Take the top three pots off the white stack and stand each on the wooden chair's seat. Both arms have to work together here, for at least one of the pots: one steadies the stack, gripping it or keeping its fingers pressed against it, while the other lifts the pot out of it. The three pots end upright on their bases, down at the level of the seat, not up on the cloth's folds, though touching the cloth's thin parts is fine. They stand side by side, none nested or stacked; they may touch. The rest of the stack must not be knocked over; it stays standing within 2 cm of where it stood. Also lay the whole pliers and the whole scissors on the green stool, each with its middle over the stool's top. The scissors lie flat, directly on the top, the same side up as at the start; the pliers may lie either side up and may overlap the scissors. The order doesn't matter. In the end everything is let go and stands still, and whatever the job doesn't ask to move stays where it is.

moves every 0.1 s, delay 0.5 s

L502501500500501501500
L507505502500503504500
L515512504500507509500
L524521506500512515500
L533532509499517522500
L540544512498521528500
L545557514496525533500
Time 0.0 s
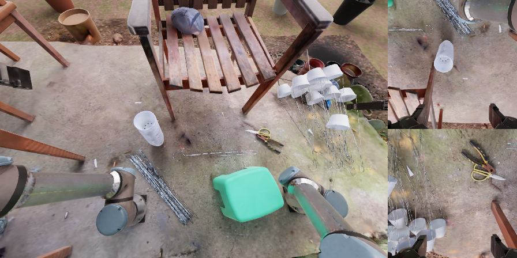C568 R670608321495587549400499492088 L439536279494588547400498491088

L547570516494529538500
L546582517492532542500
L542594518490534545500
L536604518487535547500
L527613517485535548500
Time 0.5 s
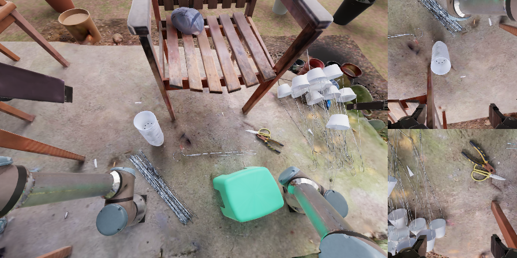C568 R670608321495587549400499492088 L448544281484586548403478507088

L517618516482534549500
L506621515480532548500
L495620513479530547500
L486615511479528544500
L479608509479525541500
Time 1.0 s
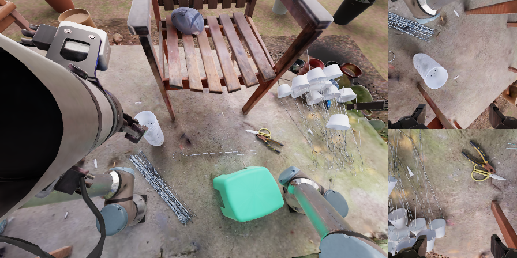C568 R670608321495587549400499492088 L460568286465580549426444537088

L474596507480522537500
L472583505482518532500
L474566504485515526500
L479548502489511519500
L486531502493507512500
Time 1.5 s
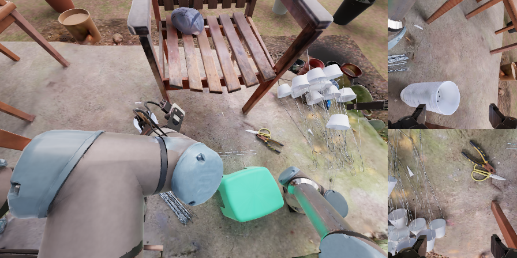C568 R670608321495587549400499492088 L462603290445567549475431568088

L491518501496504507500
L495509501498502503500
L497504501
L499502500
L499501500
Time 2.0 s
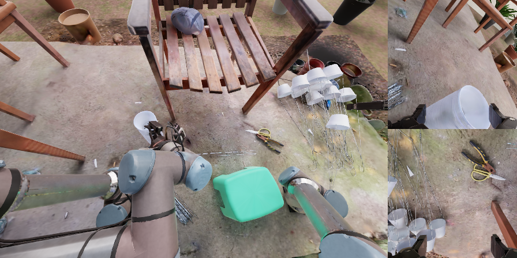C568 R670608321495587549400499492088 L455626292434557549510442581088

hold
L503508502499502503500
L512530507496509509500
L522562513492518519500
L526596518488527530500
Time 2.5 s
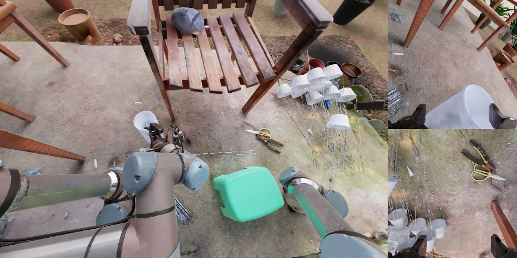C568 R670608321495587549400499492088 L454629292433556549514444582088

L522622521484535539500
L514602516487529533500
L502606515486531537500
L489600514486530539500
L481592513486529539500
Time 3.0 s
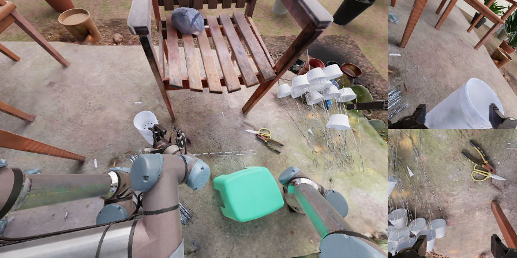C568 R670608321495587549400499492088 L456636293433553552523448582088

L479573510489524533500
L482549507492516523500
L488528504495510514500
L494514502498505507500
L497507501499502504500
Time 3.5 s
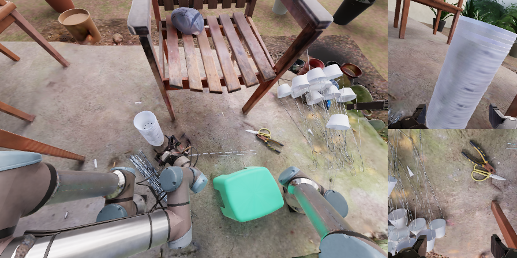C568 R670608321495587549400499492088 L459668299435537567563477574088

L500503500
hold
hold
hold
hold
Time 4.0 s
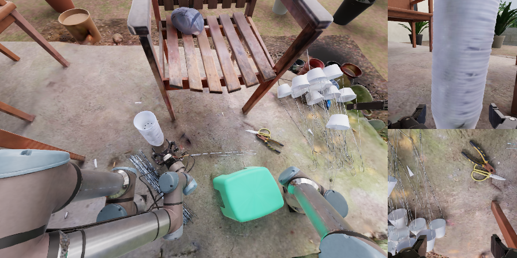C568 R670608321495587549400499492088 L454683301440528575578499563088

hold
hold
hold
hold
hold
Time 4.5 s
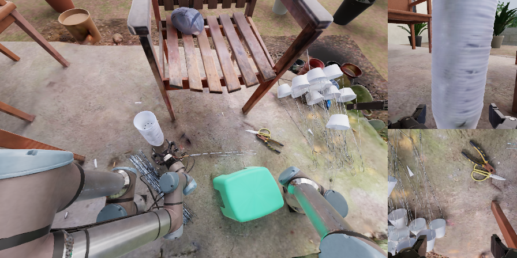C568 R670608321495587549400499492088 L454684301440527575578500563088

L497500504
L495500508
L493500511
L492500513
L491500513
L493500511
L493500510
L493501509
L493501508
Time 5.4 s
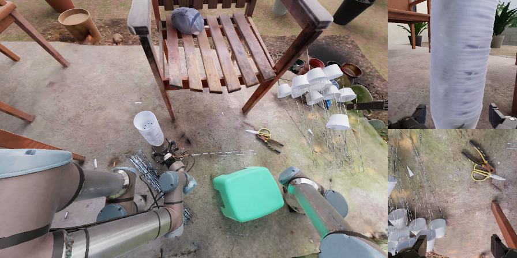C568 R670608321495587549400499492088 L454684302440528575578500563088

L493501508
L494500507
L495500506
L495500506
L495500505
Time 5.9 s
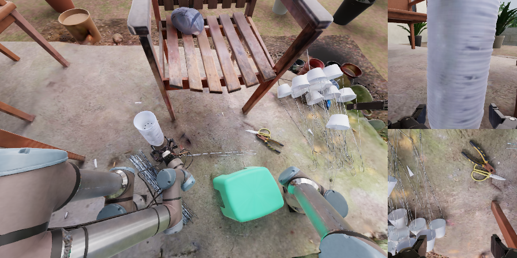C568 R670608321495587549400499492088 L452684305440528575578500563088

L496500505
L496500505
L496500504
L496500504
L496500504
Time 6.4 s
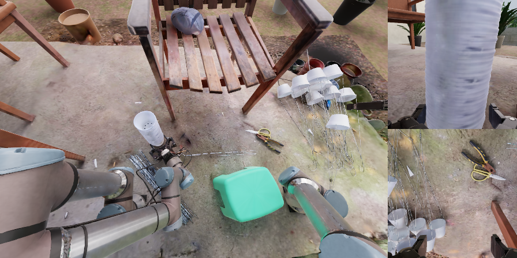C568 R670608321495587549400499492088 L450684307440528575578500563088

L496500503
L497500503
L497501503
L497501504
L497501503
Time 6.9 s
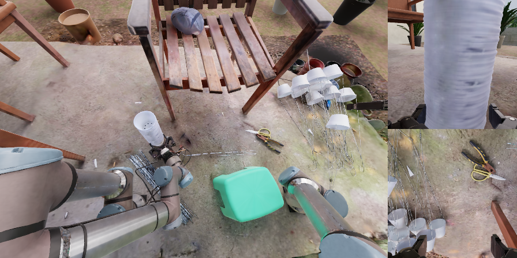C568 R670608321495587549400499492088 L450684308440528575578500563088

L496500503
L496500503
L496500504
L496500503
L497500503
